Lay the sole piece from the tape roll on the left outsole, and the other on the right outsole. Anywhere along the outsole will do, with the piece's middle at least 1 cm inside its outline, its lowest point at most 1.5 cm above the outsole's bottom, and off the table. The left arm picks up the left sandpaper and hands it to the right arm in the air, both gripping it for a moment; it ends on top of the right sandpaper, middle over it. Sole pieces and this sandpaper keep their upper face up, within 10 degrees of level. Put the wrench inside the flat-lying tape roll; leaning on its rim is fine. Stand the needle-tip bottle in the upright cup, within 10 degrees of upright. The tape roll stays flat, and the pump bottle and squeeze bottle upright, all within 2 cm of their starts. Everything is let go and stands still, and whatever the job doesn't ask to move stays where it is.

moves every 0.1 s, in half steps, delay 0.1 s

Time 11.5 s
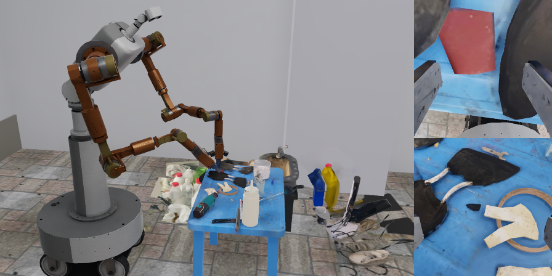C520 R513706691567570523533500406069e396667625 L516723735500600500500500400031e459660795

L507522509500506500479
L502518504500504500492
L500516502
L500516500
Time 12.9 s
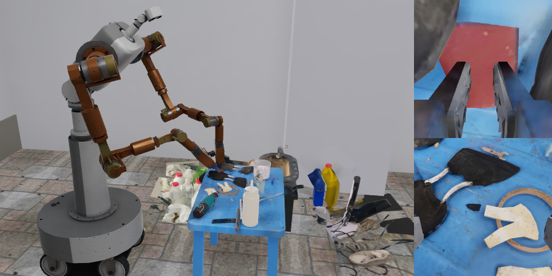C520 R513706691567570523533500405069e396667625 L516730736501600500510500401011e456662797

L462502518500450502500
L467502515500458500500
L473502513500468500500
L485502508500484502500
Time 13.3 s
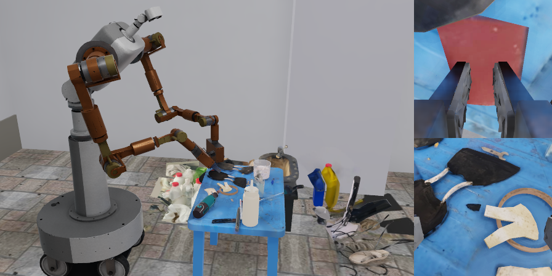C520 R513706691567570523533500405069e396667625 L510730740501600500540499408011e449664797

L492502501
hold
hold
hold
L504486504500500500511
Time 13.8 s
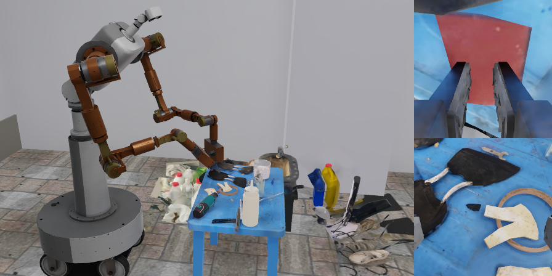C520 R513706691567570523533500405069e396667625 L509730740500600500542500409011e447665797

L513470507500500500511
L519470510500500500539
L523470510500500500536
L517480510500500500528
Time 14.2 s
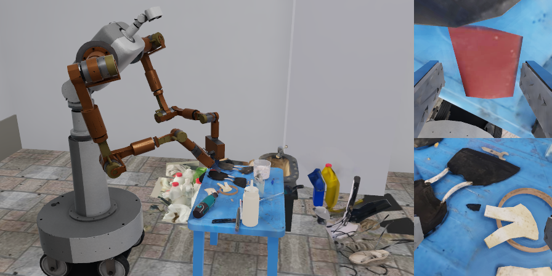C520 R513706691567570523533500405069e396667625 L511725742499600501541501409058e449664797

L513486507500498500511
L504494504
hold
hold
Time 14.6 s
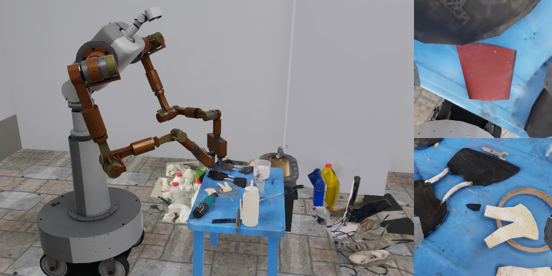C520 R513706691567570523533500405069e396667625 L513723742500600500542501409069e451664797

hold
L500510496500498500492
L497520492500494500492
L497520494
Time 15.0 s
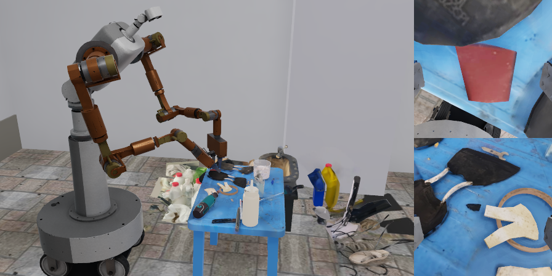C520 R513706691567570523533500405069e396667625 L513725742499600500544501410062e451664797

L496518496
L498516498
L498516500
L498516500
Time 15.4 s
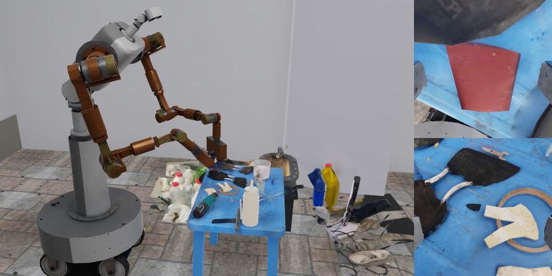C520 R513706691567570523533500405069e396667625 L512728741499600500545501410062e450664797

L498514500
L498512500
L500512500
L500508500
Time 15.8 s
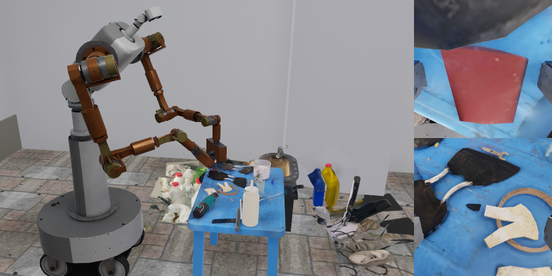C520 R513706691567570523533500405069e396667625 L512731741499600500545501411061e449664797

hold
L500500502
hold
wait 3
L500500500500500500473
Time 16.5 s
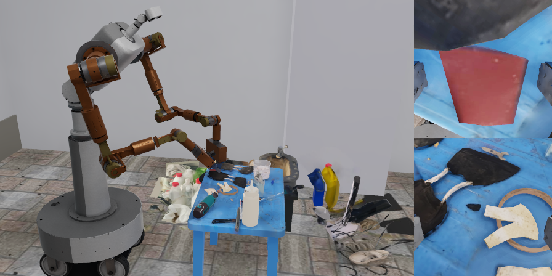C520 R513706691567570523533500405069e396667625 L512731741500600500545500410061e449664797

L500500500500500500473
L498500500500500500491
L500500500500500500493
L500500500500500500493
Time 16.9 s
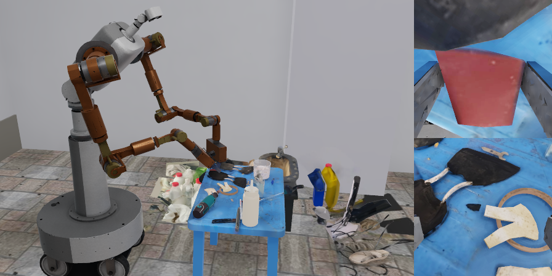C520 R513706691567570523533500405069e396667625 L512731741500600500544500410041e449664797

L500500500500500500493
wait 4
L494492501
L488484499
L492460499
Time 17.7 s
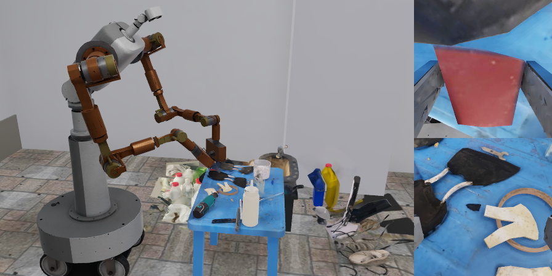C520 R513706691567570523533500405069e396667625 L511730742499600500545501410041e449664796

L498440498
L508434481
L515438466
L527460435498504498490
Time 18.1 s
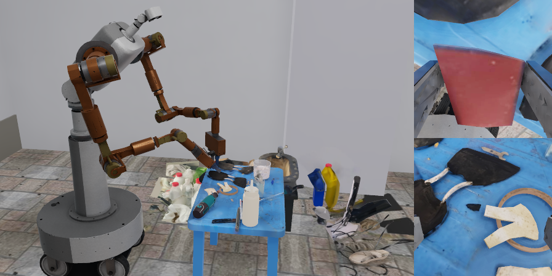C520 R513706691567570523533500405069e396667625 L512717739499600501544501410041e452662792

L535480410498508498490
L539488393500510500504
L544488385500510500500
L543488389498510498490e564442423
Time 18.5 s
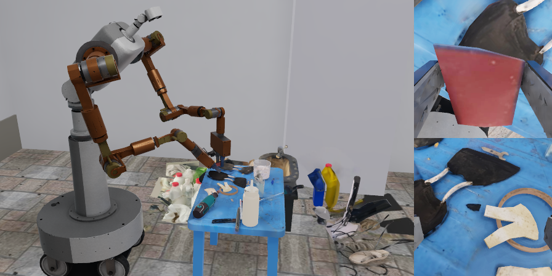C520 R513706691567570523533500405069e396667625 L519715718499600501539501408041e461655778

L542488397500508498490e561438429
L534490418500506500504
L529490431500506500500
L521494452500504500490
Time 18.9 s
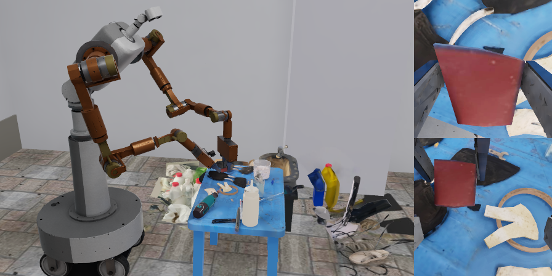C520 R513706691567570523533500405069e396667625 L526714700499600501534501406041e471645765

L514494464
L508496479500502500504e521480492
L505496485e520484500
L503498494500502498490
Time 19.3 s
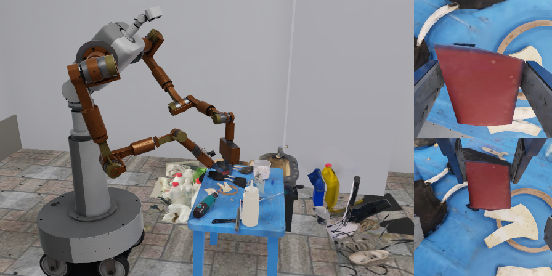C520 R513706691567570523533500405069e396667625 L527713694499600500532501405041e474639760

hold
L500500500500500500504
hold
L500500500500500500490
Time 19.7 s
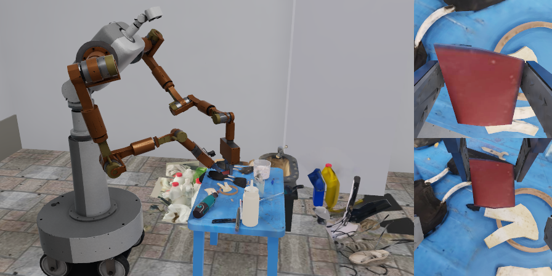C520 R513706691567570523533500405069e396667625 L528713694500600500532500405041e475639760

hold
L500500500500500500504
R510508499500500500495
R522516498500500500495 L500500500500500500490
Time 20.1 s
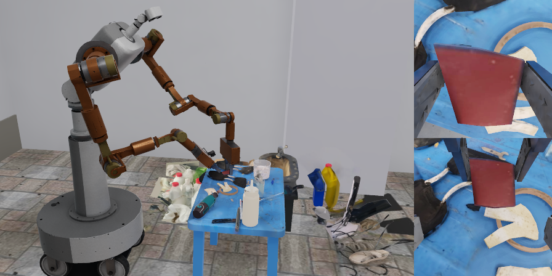C520 R513707691567571523533500406066e397667625 L528713694500600500532500405041e475639760

R534526497500500500491
R540532498500500500492 L500500500500500500504
R532526503
R523518506 L500500500500500500490
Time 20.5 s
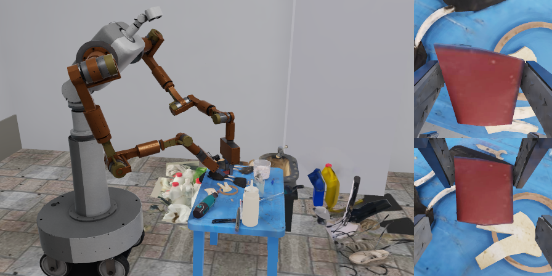C520 R520712691567571523533500406058e402667624 L528713694500600500532500405041e475639760

R515512505
R510508503 L500500500500500500504
R504504502500500500470
R500500500500500500470 L500500500500500500490
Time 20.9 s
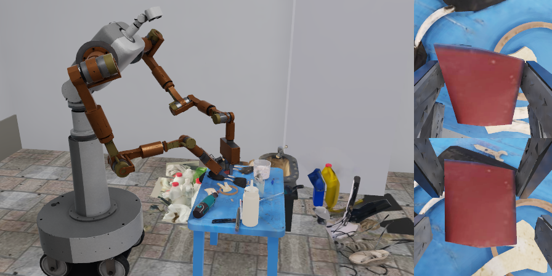C520 R522714691567571523533499406040e405667625 L528713694500600500532500405041e475639760

R500500500500500500488
R500500500500500500492 L500500500500500500504
R500500500500500500492
R500500500500500500492 L500500500500500500490
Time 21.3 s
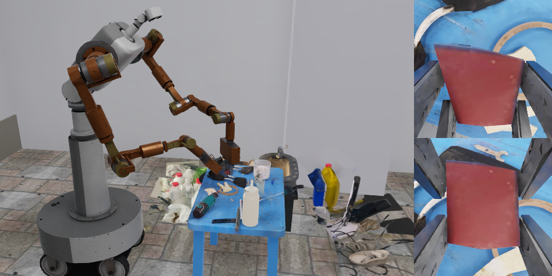C520 R522714692567571523533500406036e405667625 L528713694500600500532500405041e475639760

hold
L500500500500500500504
hold
L500500500500500500490
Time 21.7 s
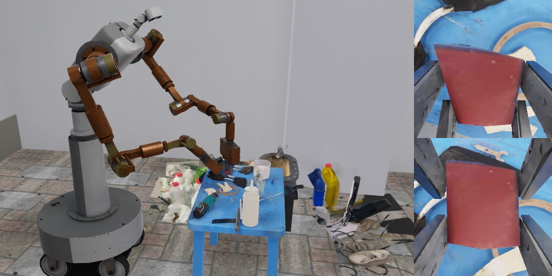C520 R522714692567571523533500406036e405667625 L528713694500600500532500405041e475639760

L500500500500500500516
L502500500500500500516
L500500500500500500507
hold
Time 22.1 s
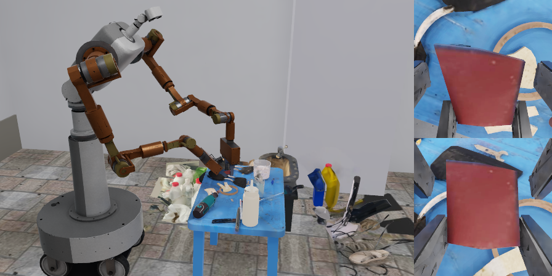C520 R522714692567571523533500406036e405667625 L528713694500600500532500405057e475639760

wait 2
L504484502
L510468503
L517462504
L519462506
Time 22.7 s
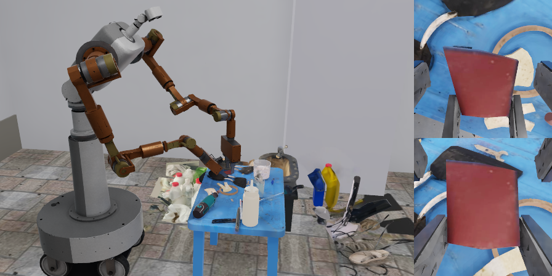C520 R522714692567571523533500406036e405667625 L530708695500600500532500405057e477638760

L513478505e521490510
L504492502e513494509
hold
hold
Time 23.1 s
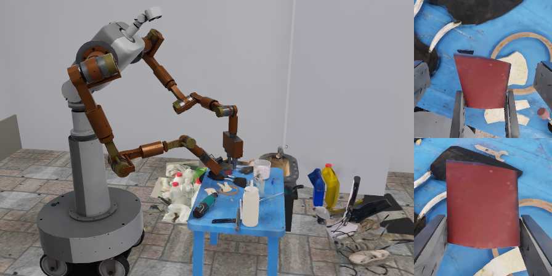C520 R522714692567571523533500406036e405667624 L531705696499600500532500405057e479636762

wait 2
R504502481
R508504465
R517506430
R522508403
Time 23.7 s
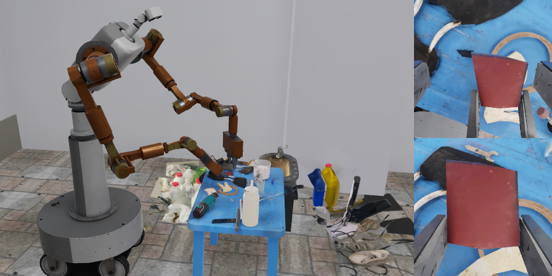C520 R524714685567570524533501406036e406668620 L531705696500600500532500405057e479636762

R540512383498516500490e500504466
R556512376498532500490e502498502
R562512399500544502490
R564514417500550502490
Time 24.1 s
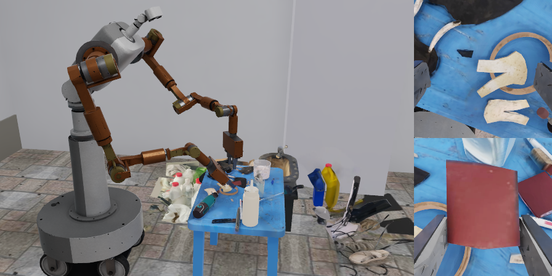C520 R534718659569572508512499401036e408668617 L531705696500600500532500405057e479636762

R551522449500536500490
R539536466500522500490
R524540481500510500490
R513538493
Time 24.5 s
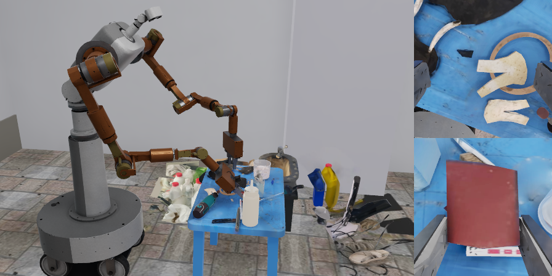C520 R543724651570572495493500400036e413666624 L531705696500600500532500405057e479636762

R510524497
R506514497
R502506500
hold
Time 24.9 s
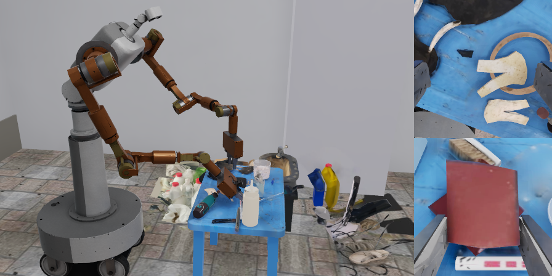C520 R544728651570572495493500400036e415665624 L531705696500600500532500405057e479636762

hold
hold
R502500500500502500514
R500500500500502500509
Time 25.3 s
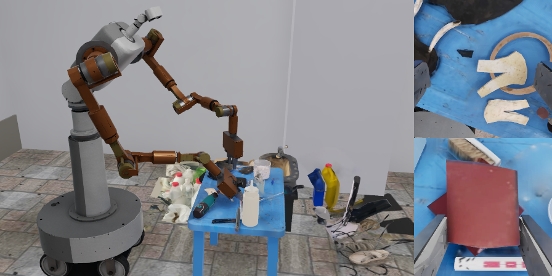C520 R544728651570571494493499400043e415665624 L531705696500600500532500405057e479636762

hold
hold
hold
hold
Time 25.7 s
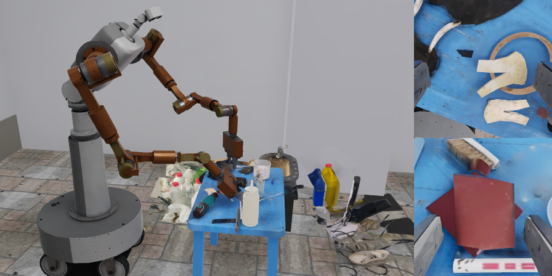C520 R544728651570571494492499400045e414665624 L531705696500600500532500405057e479636762

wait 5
R494488501
R486474503
R475448507 L498502496500512500507
R465430508 L493504495498524500507
R456426486 L489506489498546500500e511496511
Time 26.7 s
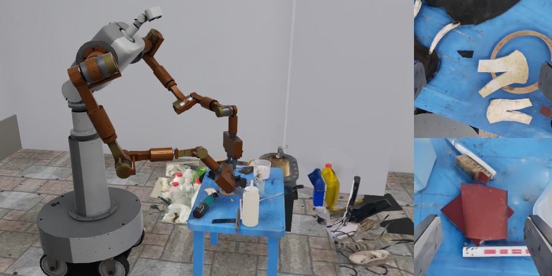C520 R540717652570571494492500400045e410666624 L531705695500600500524500403064e480636762

R452432465 L484510486498564502500e515492509
R449440435500500500514 L482512484498578502506
R447446413500502500514 L480512482498586500506
R444450401498502500505 L480512482496588500508
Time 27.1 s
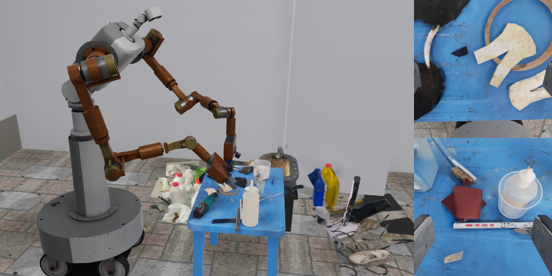C520 R530703640570571494492500400059e400668618 L526707691498600498467498406069e481635763

R444448403e452508428 L480512480496588502506
R446450407500502500510 L480510482498582500509
R451454411500502500510 L482508484498574500508
R460462428 L487518487498556500500
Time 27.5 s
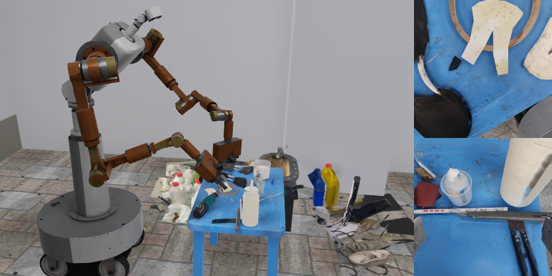C520 R519693621570571494491500400068e391669606 L522710688496600498418495443083e482634762

R468470441 L491526489498542500500
R478478460 L494534497500524500500e503492494
R483484472 L496536498500510500500e502494496
R490490483 L500526500
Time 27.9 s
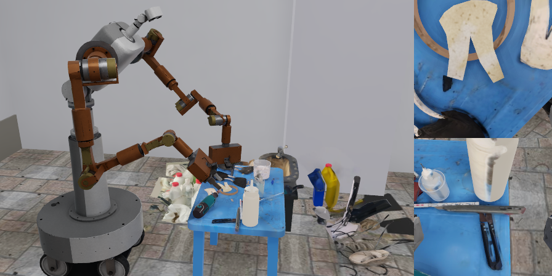C520 R514688612570571494491500400068e387669598 L521716686495600498408495461083e481633760

R493494489 L498518502
R497498494 L498508500
hold
hold
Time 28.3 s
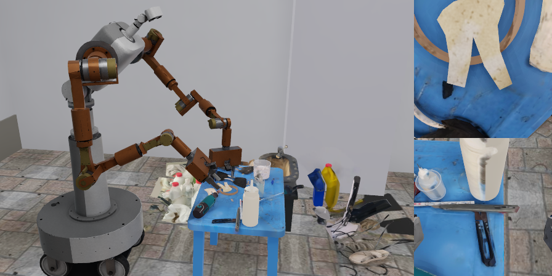C520 R513687610570571493490500400068e386669597 L521718687495600498408495462083e481633760

hold
L497508510500500500493
L492516519500502500493
L489528525
L487536528
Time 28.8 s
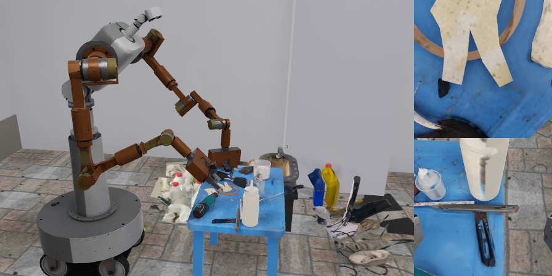C520 R513687610570571493491500400068e386669597 L519721689495600498407495462077e480635762

L492534517
L496528504
L498518498
L498512498
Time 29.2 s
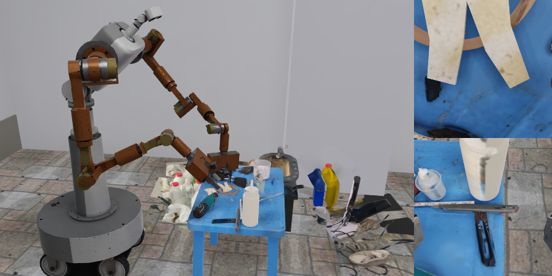C520 R513687610570571493491500400068e386669597 L518727692495600498408495462077e479637764

L500506498500500500470e508492499
L500502498500500500470e508492501
L502500500500500500488
L500500502500500500492
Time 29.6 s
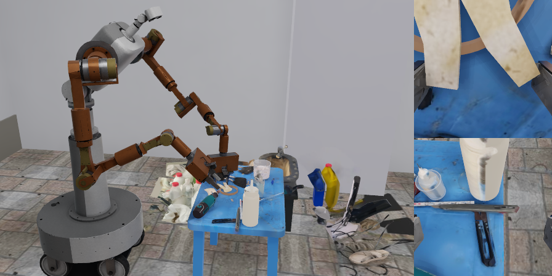C520 R513687610570571493491500400068e386669597 L518728691495600498407494463054e480637764

L500500500500500500492
L500500500500500500492
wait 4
L500484502
L500468502
L509448513500496498490
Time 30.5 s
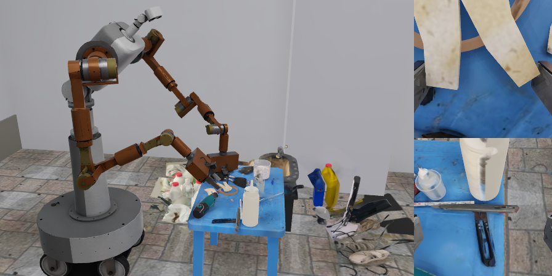C520 R513687610570571493491500400068e386669597 L517725691495600498407494463054e481637767

L517434524498490498490
L538454556495478494490
L553478583493468491490
L563496606493462489490
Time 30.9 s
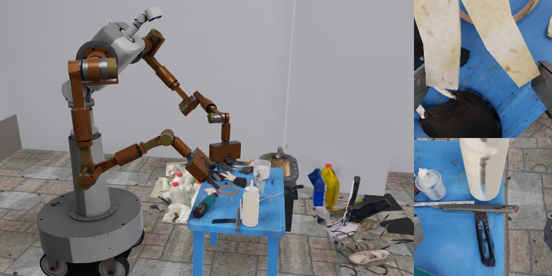C520 R513687610570571493491500400068e386669597 L525715702500600494414497449054e485639780

L568498612493458489490
L568500614493456489490
L568500614491456487490
L563500608493460489490
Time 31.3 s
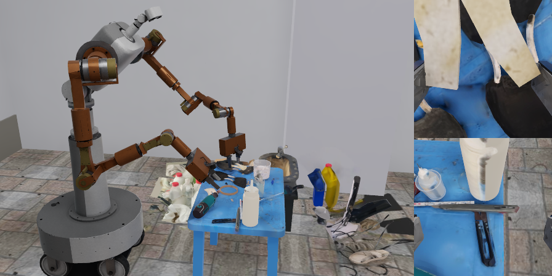C520 R513687610570571493491500400068e386669597 L539714724512599490435500424054e485644801

L559500601493462491490
L546510574495470492490
L534524557495478492490
L517530530498488496490e479514512
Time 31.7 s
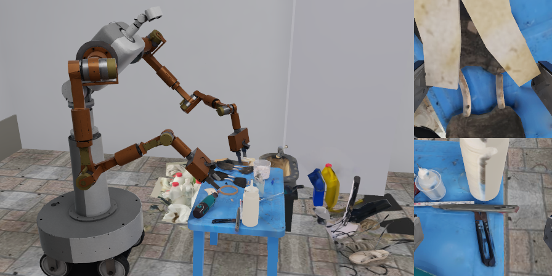C520 R513687610570571493491500400068e386669597 L549716740520597488453499412054e482647813

L503534512500494500490
L498524498
L498516498
L498508500
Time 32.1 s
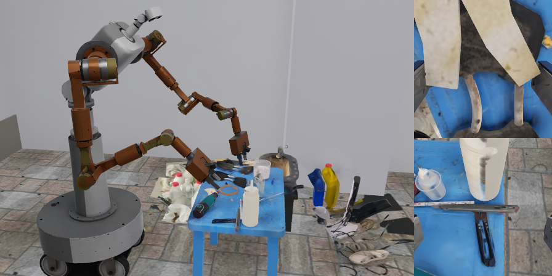C520 R513687610570571493491500400068e386669597 L550722742521597489456500410054e480649814

hold
hold
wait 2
L501510492502500498490
L500522484504500496490
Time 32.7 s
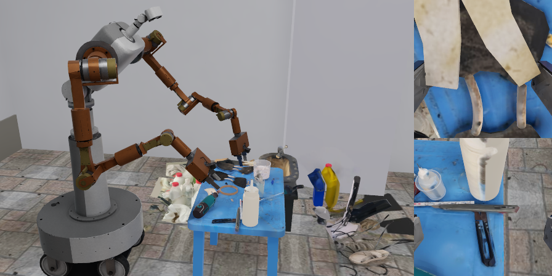C520 R513687610570571493491500400068e386669597 L550723742522597490456500410054e480649813

L499528486
L499528494
L500520500
L498514500
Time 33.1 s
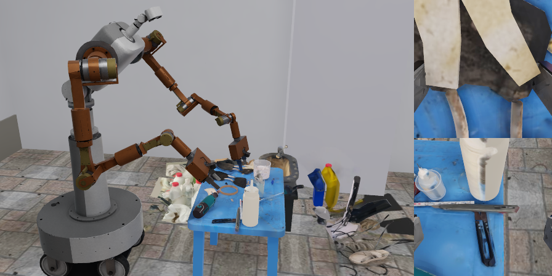C520 R513687610570571493491500400068e386669597 L550728740523597491456502410054e479650811

L498506500
hold
hold
hold
L500502500502500500514
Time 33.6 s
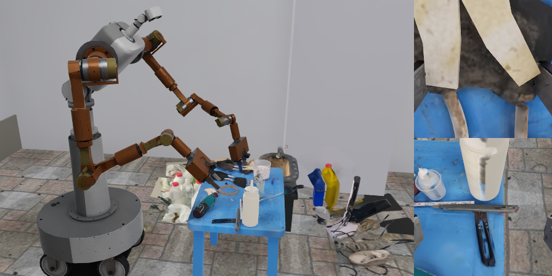C520 R513687610570571493491500400068e386669597 L550729740523597491456502410054e479650810

L500502500502500500509
hold
hold
hold
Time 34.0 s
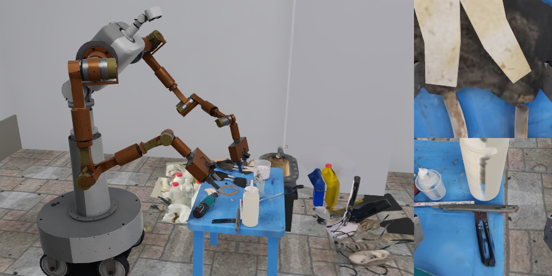C520 R513687610570571493491500400068e386669597 L550729740523597492456503410063e479650810

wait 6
L500482500
L502464502
L504436502
L504412502
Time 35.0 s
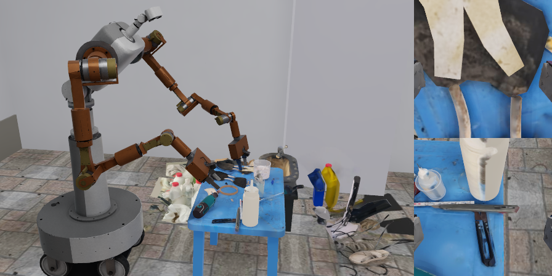C520 R513687610570571493491500400068e386669597 L550722740523597492456503410063e480649811

L508420479498502496500
L510440459495502494500
L510466419491504489490
L512484386488506485490
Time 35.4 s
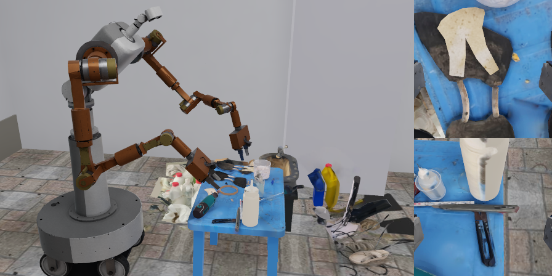C520 R513687610570571493491500400068e386669597 L553708732528595488455502411057e483647807

L511492368488508483489
L512492366488508481492
L510502380488508483490
L507514395491506487492
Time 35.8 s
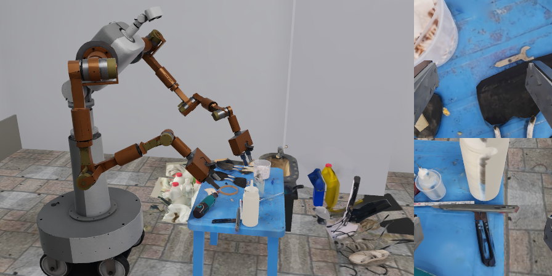C520 R513687610570571493491500400068e386669597 L555708705538590478450500413042e482646793

L501542434495504492500e478504444
L498562462497502494500
L496558484
L495544494
